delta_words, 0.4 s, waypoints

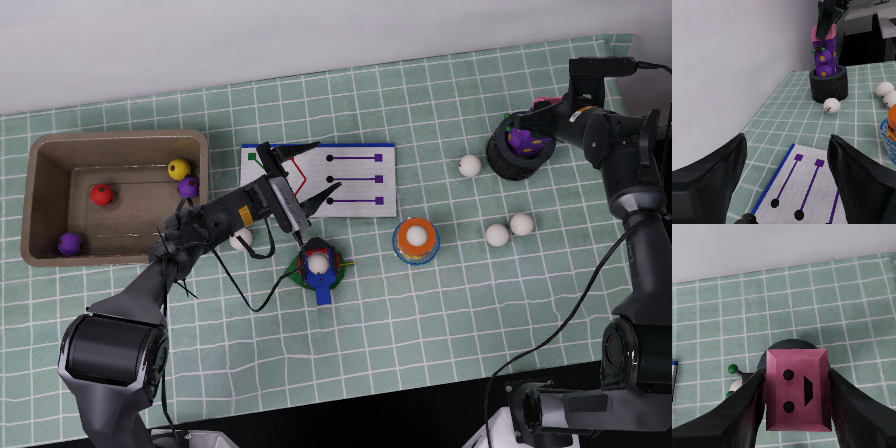R 331 820 367, -2 86 51, 100 0 3, 39. L -23 842 286, 84 19 50, 45 25 -86, 65. Camera 1002, 0 97 23, 100 0 0

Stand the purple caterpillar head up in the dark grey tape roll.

R left 4 down 6 away 1 tipnear 1 tipleft 1 close 11 L open 1
